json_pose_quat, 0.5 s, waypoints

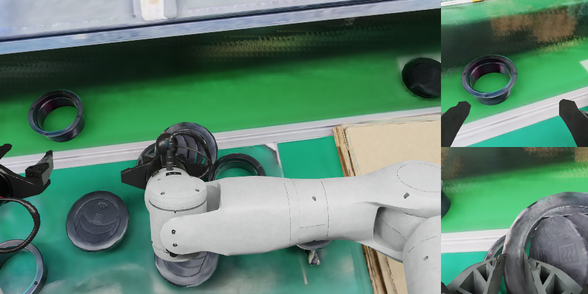R 452 66 129, 71 14 -69, 1 -98 -19, 18. L 462 296 186, 78 -22 -59, -29 -96 -3, 82. Camera 102 -4 841, 44 -6 -90, -14 -99 0
{"right": {"position": [0.452, 0.066, 0.129], "rotation": [0.090, -0.917, 0.031, -0.386], "gripper": 0.018}, "left": {"position": [0.462, 0.296, 0.186], "rotation": [0.055, 0.881, -0.136, 0.451], "gripper": 0.082}}

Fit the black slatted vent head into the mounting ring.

{"right": {"position": [0.464, 0.117, 0.087], "rotation": [0.062, -0.931, 0.068, -0.353], "gripper": 0.000}}
